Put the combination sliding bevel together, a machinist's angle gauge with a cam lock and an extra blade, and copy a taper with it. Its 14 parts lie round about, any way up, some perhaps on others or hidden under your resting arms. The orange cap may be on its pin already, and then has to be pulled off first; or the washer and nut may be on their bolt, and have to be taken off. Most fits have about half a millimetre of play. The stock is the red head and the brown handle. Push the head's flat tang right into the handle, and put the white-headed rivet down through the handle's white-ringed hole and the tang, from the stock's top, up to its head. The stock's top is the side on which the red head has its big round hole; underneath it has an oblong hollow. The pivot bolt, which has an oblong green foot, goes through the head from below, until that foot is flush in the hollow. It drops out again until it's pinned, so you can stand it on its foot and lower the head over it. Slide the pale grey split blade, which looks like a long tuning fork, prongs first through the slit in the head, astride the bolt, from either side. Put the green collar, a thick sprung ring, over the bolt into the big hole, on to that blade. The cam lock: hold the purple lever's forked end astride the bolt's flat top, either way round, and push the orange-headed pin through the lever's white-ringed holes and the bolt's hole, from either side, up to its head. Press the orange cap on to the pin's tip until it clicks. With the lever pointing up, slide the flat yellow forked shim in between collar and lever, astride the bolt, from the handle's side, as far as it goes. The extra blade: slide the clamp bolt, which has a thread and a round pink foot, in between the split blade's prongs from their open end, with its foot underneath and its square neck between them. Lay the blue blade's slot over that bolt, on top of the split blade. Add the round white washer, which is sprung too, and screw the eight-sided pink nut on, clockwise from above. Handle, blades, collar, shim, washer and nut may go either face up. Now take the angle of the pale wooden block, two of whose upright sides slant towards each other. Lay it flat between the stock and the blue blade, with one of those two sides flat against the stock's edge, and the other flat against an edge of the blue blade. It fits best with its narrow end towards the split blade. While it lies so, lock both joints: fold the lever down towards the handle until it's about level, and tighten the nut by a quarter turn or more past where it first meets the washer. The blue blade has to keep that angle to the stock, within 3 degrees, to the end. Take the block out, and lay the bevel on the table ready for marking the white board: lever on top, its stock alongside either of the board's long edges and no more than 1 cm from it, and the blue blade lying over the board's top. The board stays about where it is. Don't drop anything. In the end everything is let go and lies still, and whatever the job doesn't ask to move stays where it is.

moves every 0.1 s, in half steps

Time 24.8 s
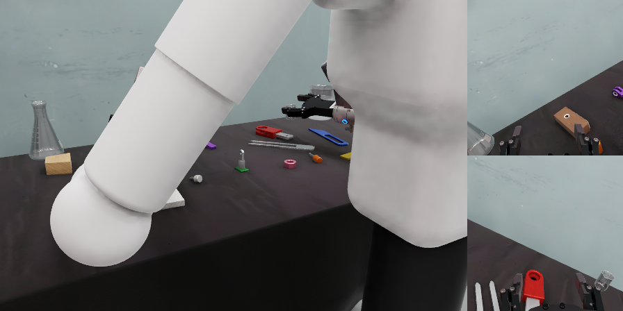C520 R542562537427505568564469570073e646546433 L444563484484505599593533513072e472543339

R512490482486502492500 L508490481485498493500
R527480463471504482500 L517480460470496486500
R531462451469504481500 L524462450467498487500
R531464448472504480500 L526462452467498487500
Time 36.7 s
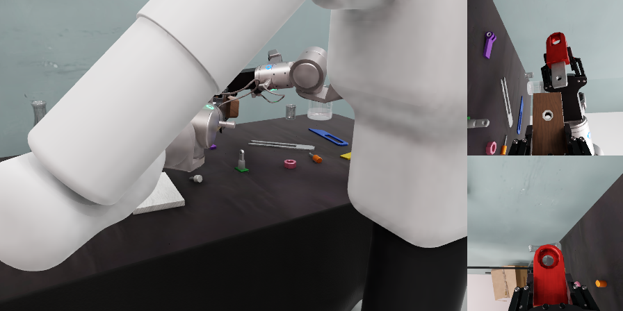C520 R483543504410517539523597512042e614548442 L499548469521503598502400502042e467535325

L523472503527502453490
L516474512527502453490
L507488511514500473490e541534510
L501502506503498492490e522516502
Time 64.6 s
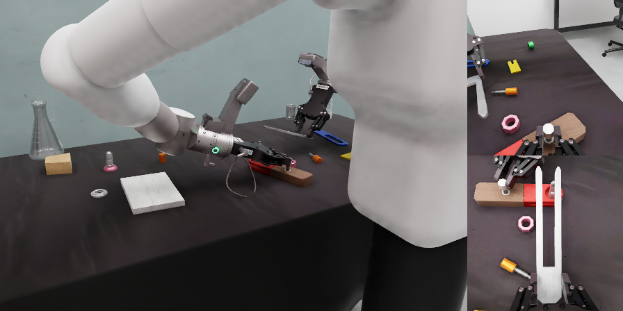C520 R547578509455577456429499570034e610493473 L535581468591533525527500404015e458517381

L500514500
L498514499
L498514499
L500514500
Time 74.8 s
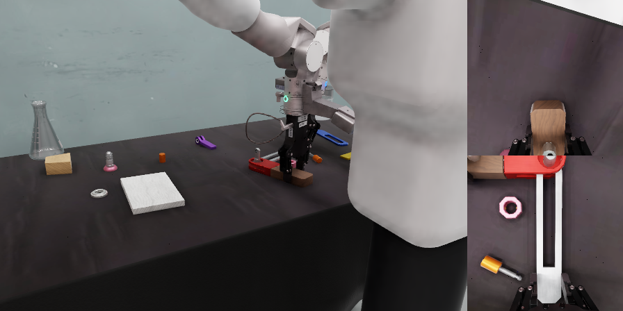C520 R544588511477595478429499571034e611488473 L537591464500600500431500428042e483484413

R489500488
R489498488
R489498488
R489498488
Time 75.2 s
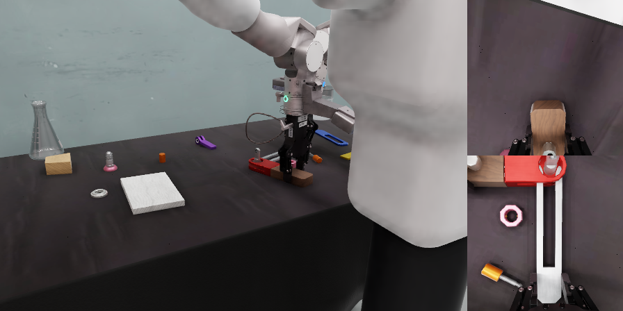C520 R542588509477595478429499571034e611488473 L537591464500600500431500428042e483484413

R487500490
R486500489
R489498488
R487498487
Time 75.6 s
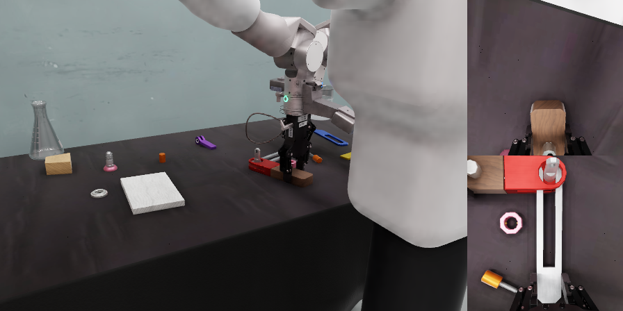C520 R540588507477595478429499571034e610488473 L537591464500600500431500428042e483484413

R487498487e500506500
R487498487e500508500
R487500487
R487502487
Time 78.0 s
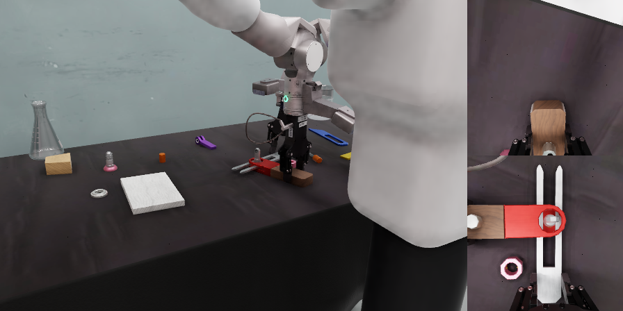C520 R530588496477595478429499571034e608487473 L537591464500600500431500428042e483484413

R487498487
R486498489
R486498489
R487498487
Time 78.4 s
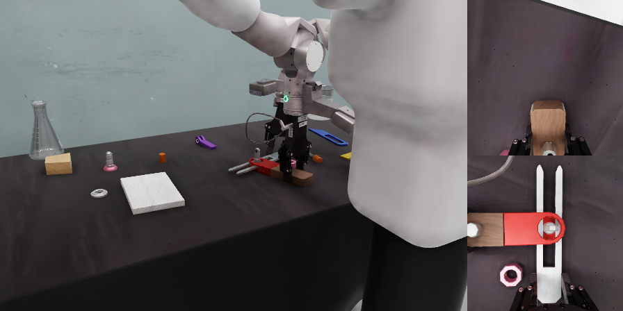C520 R528588495477595478429499571034e606487473 L537591464500600500431500428042e483484413

R489498488
R487498487
R486498486
R487498487
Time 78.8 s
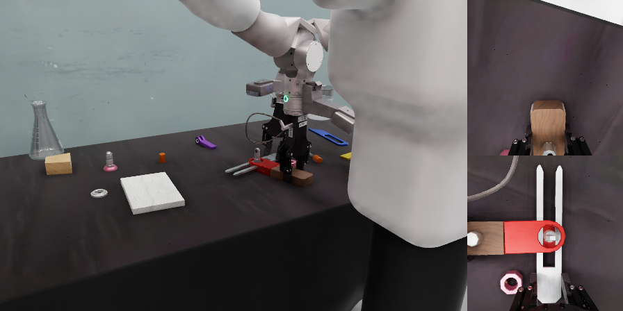C520 R526588493477595478429499571034e606487472 L537591464500600500431500428042e483484413

R487498487
R487498487
R487498487
R487498487
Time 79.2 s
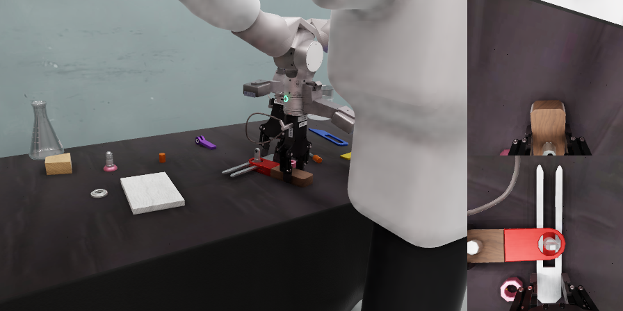C520 R524588491477595478429499571034e605487472 L537591464500600500431500428042e483484413

R487498487
R487498487
R492498491
R495498496
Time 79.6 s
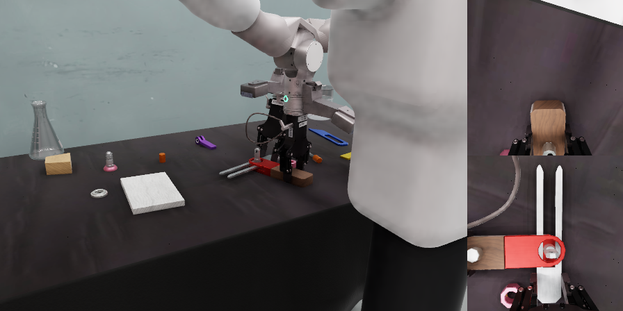C520 R523588489477595478429499571034e604487472 L537591464500600500431500428042e483484413

R497498498
R497498498
R497498498
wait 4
R498500499499500502515 L500500500500500500514
R498500499499500502515 L500500500500500500514
R500500500500500500512 L500500500500500500511
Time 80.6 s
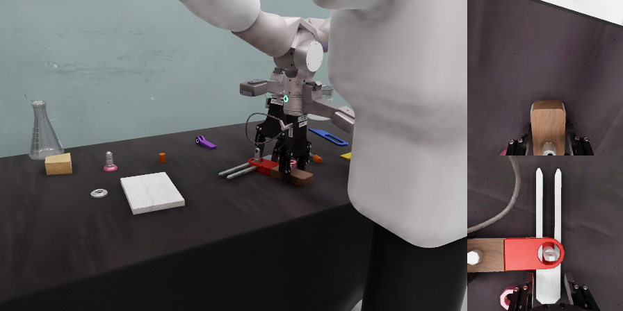C520 R522587489476594477429499571044e604487472 L537591464500600500431500428051e483484413

R503502502
R503502502
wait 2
R505482504 L500480500
R506462505 L500460500
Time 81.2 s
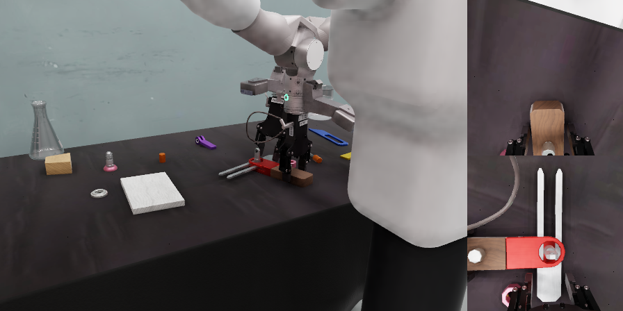C520 R523585489477595477429499570047e605486472 L537589463500600500431500428053e483483413

R504450508 L500448503
R504448508 L499448504
R502466504 L499468504
R499486502 L498488503
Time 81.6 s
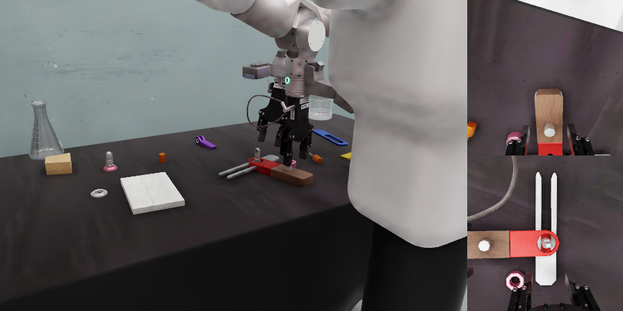C520 R524578491476595478429499571047e607481472 L537581464500600500431500428053e481478411

hold
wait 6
R521492512 L459484478
R544486522 L417470457
R553482532 L412472466498492496500
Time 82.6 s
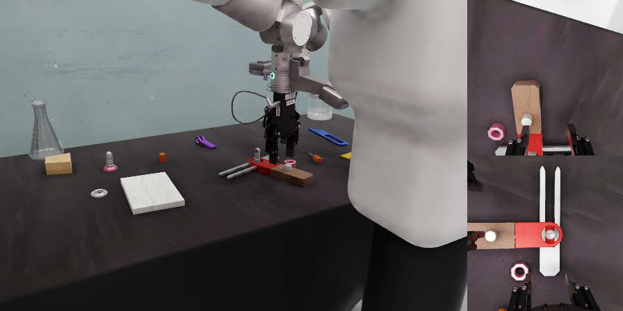C520 R529576493476594477429499571047e611480473 L527577458501600500431500427053e473475406

R555482531 L432478479497484490500
R563484530504492501494 L452490503498472480500e454494461
R572484529510484500494 L463498521497462472500e462508467
R578494518518470499500 L454502535497456472500
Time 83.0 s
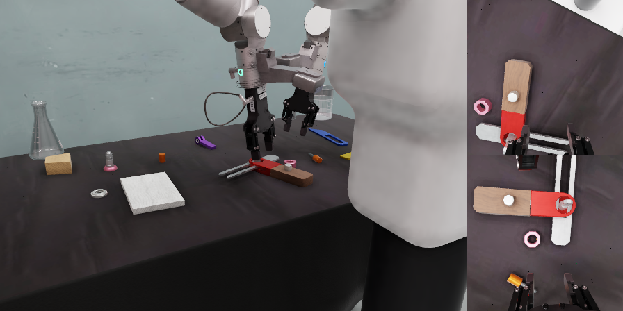C520 R542573498478596480423495563042e621476472 L518575460516599499449508414053e463475398

R576500507524458499500 L453506537497454472500
R584502498525454497500 L453506539495456471500
R590502500525454497500 L452506541495456471500
R597502498524454499500e594506478 L448506543496456469500
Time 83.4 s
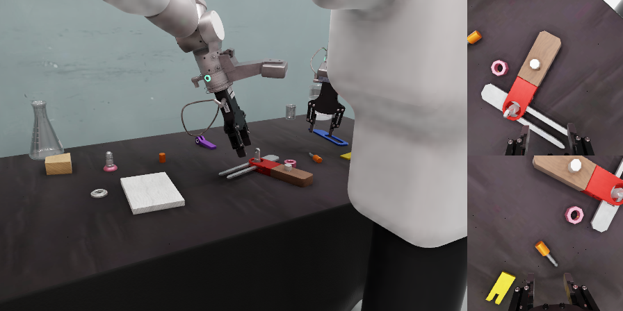C520 R557574499484598491407488536042e632472470 L510575467534594503477512403053e458481393

R601502498524456499500e606520469 L449506541496456469500
R601504496523456500500 L448508540495456471500
R603506495523456500500 L449508541495456471500
R603504495524456499500 L452506538495456471500
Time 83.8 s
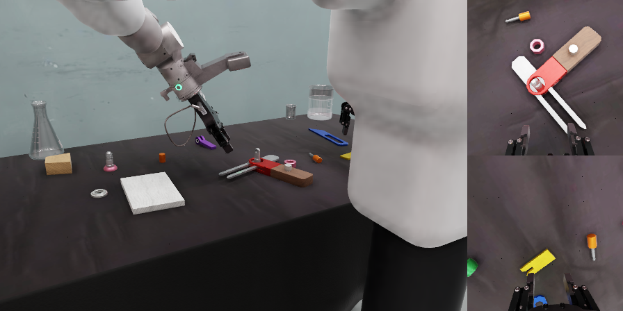C520 R581575499487599507401487495042e655476461 L499575476554583516515509402053e454489388

R602504497524456499500e607550429 L454506535495456471500
R593504495523456500500e602560420 L461508530495456471500
R592508494523458500500 L463508527495456471500
R587508490521458499500 L477508513497474482500
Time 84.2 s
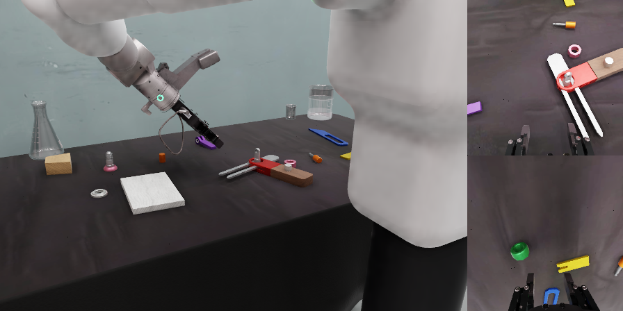C520 R600576499484596520409493459042e673485446 L492575483563571531544501410053e453496385

R577506493523458500500 L492508501498492496500
R551520500518468499500
R531538499511480499500
R514530496503490500500
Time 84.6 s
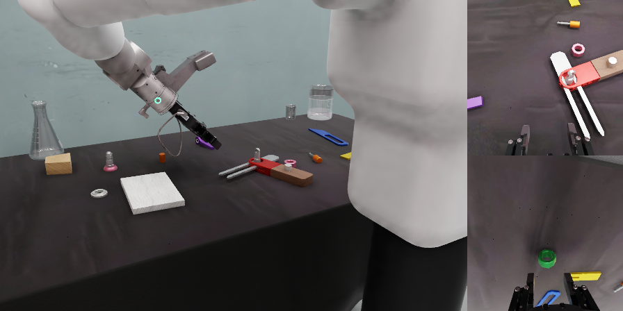C520 R608579500478593528420500440042e681490435 L491576483563571532546500411053e453496384

R509514492
R506504499
R506504499
R504504498
R504504498
R503502500
hold
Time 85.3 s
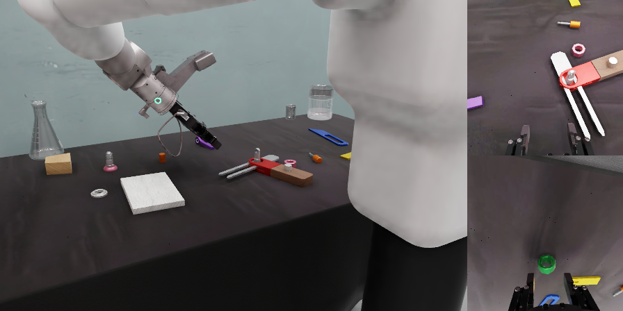C520 R609580499478594528420499440042e681490434 L491576483563571532546500411053e453496384

hold
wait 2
R499514502500498500500
R500524503501496498500
R499526502
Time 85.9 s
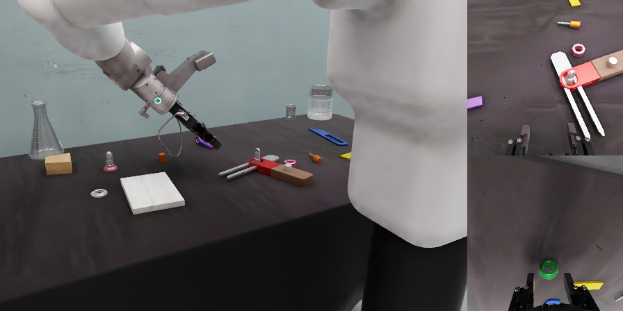C520 R609583500479594528421500439042e680490436 L491576483563571532546500411053e453496384

R497518500498496499500
R497514500
R499512504
R498514503
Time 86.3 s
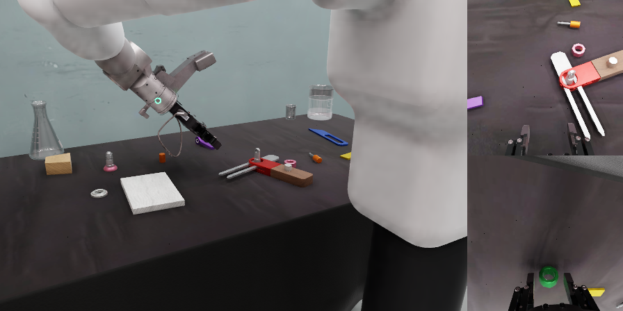C520 R609586500479594527422500438042e679489438 L491576483563571532546500411053e453496384

R498514503
R497516500
R497510500
R498504499
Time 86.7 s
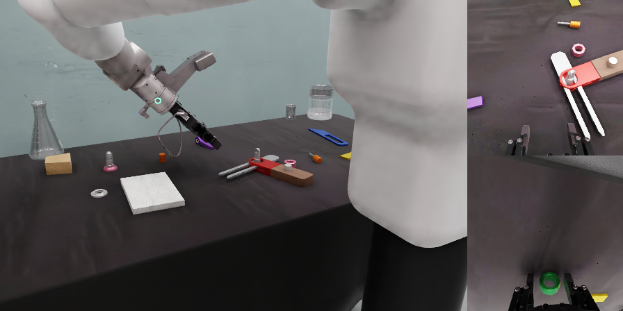C520 R609589500479594527422500437042e678489439 L491576483563571532546500411053e453496384

hold
hold
hold
R497500500502500501460
R497500500500500500460
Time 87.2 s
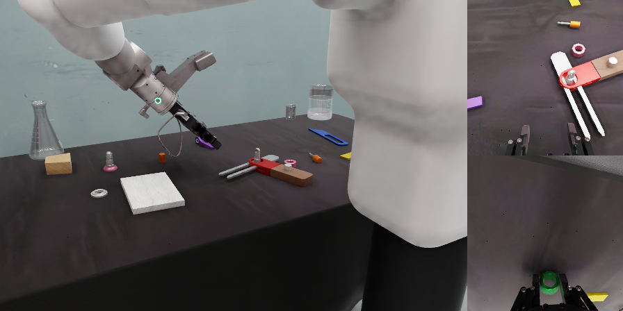C520 R609589500478594527422500438028e678489439 L491576483563571532546500411053e453496384

R500500500500500500473
R500500500500500500474
R500500500500500500474
R500500500500500500474
R500470500
R500440500
R494450508
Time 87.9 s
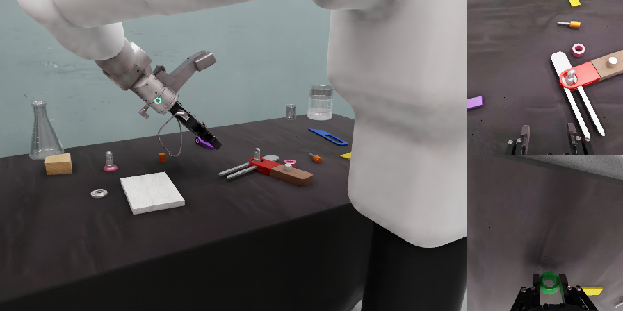C520 R609583499479594526422500437027e680489437 L491576483563571532546500411053e453496384

R493478509
R498494503
R498496503
R497496500
R497496500
hold
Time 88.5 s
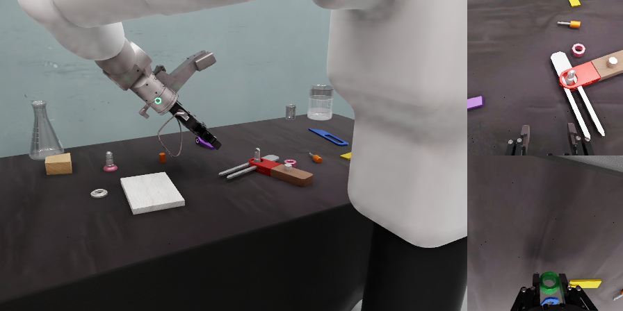C520 R609582500479594527422500438027e679489438 L491576483563571532546500411053e453497384

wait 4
R477498494482514503490 L500500500508500483500
R450498489461528507490 L502498501516500470500
R434492496459530506490 L494508498517498465500
R428490497461530504490 L494506498516498464500
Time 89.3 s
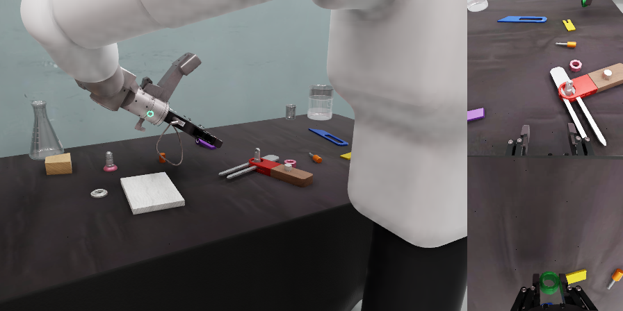C520 R600580497477597509413483454027e673485447 L492574483574555538545501411053e453503383

R422492489458532505490 L494508501508498481500
R419494492458532505490 L496508502
R415496488458532505490e423496559
R410496487458532505490e423504551
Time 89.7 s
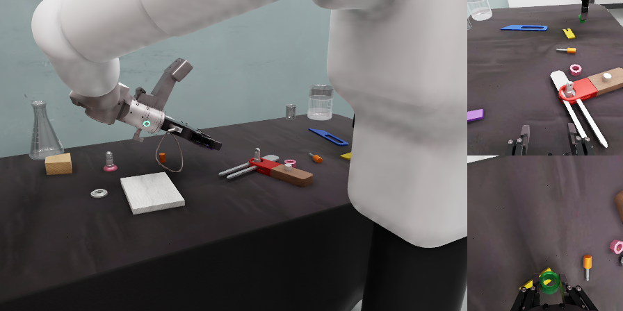C520 R579577493469593481407466488027e656481461 L492575483579547540546499411053e455508383

R404496485457532506490
R404496485458532505490
R404496485458532505490
R406498484458532505490
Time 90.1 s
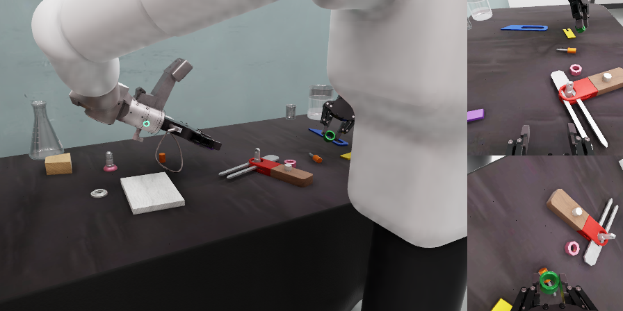C520 R558573489455581461411462523027e641483469 L492575483579547540546499411053e455508383

R407500485458532505490e440542521
R407500482456532504490e448550515
R405498481455534505490
R408498481457532506490
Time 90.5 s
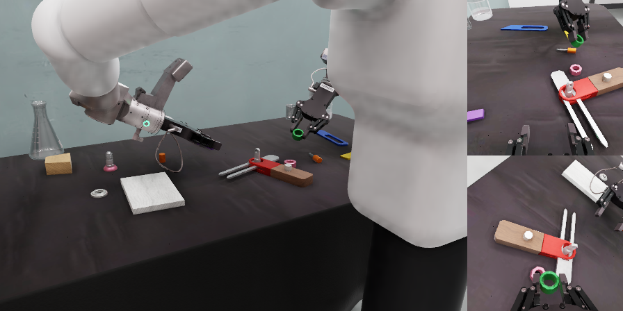C520 R538570486441564450422470555027e630490472 L492575483579547540546500411053e455508383

R416498484457532506490
R420498485457532506490
R427500483457534506490
R431500484454534507490
